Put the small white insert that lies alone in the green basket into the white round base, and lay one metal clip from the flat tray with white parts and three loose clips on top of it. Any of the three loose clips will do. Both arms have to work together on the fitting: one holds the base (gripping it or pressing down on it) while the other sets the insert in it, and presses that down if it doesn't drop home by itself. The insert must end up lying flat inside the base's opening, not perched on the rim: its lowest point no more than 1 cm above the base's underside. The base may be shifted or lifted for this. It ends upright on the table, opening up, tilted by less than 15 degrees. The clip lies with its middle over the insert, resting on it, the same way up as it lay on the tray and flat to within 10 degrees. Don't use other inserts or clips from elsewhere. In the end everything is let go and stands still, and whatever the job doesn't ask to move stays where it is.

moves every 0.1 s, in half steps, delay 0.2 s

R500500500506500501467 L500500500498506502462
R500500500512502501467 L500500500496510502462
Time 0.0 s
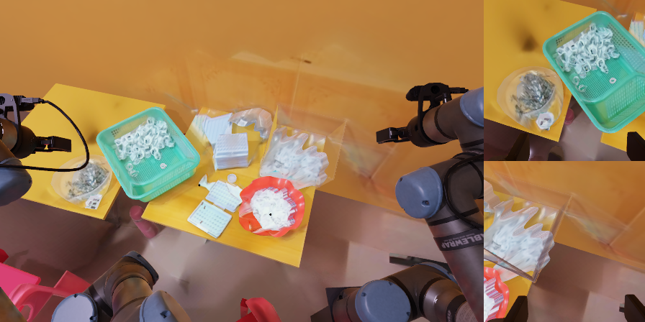C557 R603661370500588547600498503088 L378661362499588547600499505087

R500498500510502501468 L500500500496508502464
R500498500504500500486 L500500500498504502480
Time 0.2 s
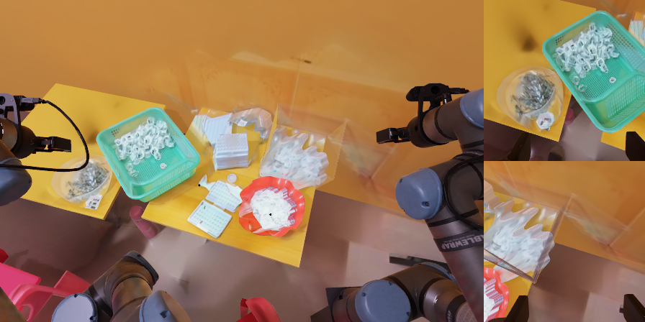C557 R603661370500587550600499502069 L378661362500589546600499502070

hold
hold
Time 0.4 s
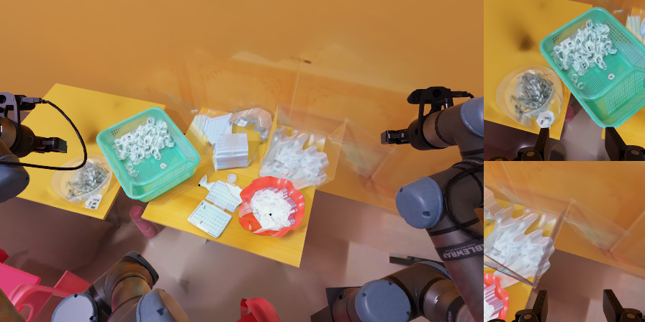C557 R603661370500586551600499502055 L378661362500589546600499501052

hold
hold
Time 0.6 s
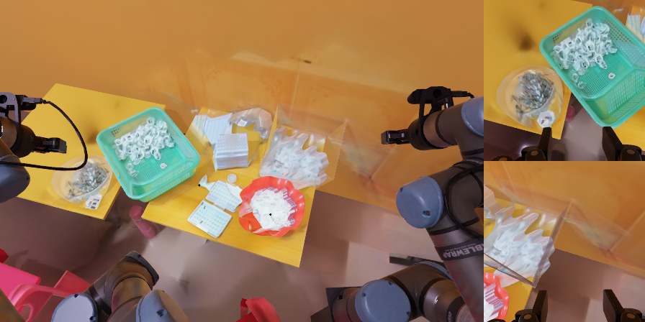C557 R603661370500586551600499502055 L378661361500589545600500500050

L497504506498502500500
L495520526494508499500
L493544552490520501500
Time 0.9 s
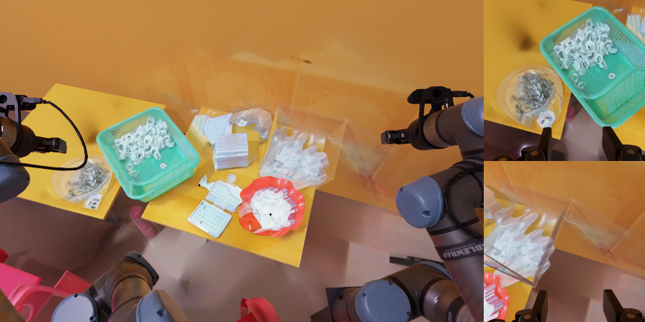C557 R603661370500586551600499502055 L378661362500589545600500500050

L495574582483530504500
L505602603479540506500
